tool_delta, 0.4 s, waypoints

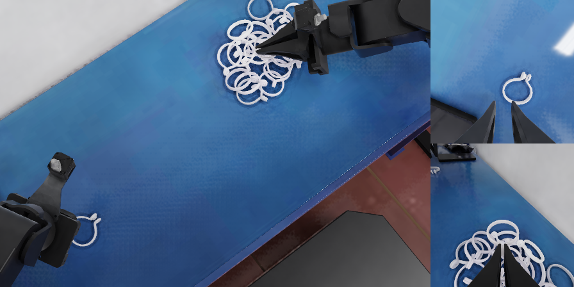R 76 819 373, -92 39 -4, -10 -13 99, 3. L -227 835 103, 10 97 20, 92 -1 -40, 19. Base. Camera 885, 0 97 26, 100 0 0

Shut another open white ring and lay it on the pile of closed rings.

R478522479480489524497 L501499514499500499501 B500500500
